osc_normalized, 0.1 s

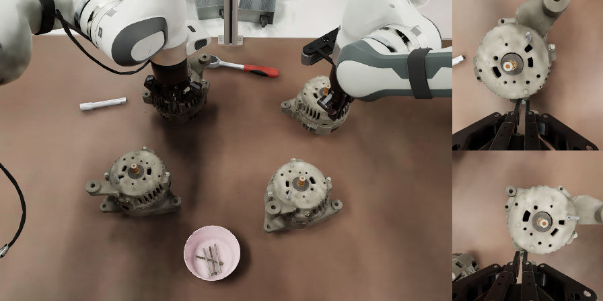R 596 -243 138, 0 -1 -100, 60 -80 1, 8. L 621 132 127, 0 1 -100, -18 -98 -1, 11. Camera 0 0 911, 53 1 -84, 2 -100 0

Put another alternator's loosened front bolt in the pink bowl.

[-0.002, 0.001, 0.091, 0.000, 0.000, 0.000, 1.00, 0.000, 0.000, 0.000, 0.000, 0.000, 0.000, 0.99]
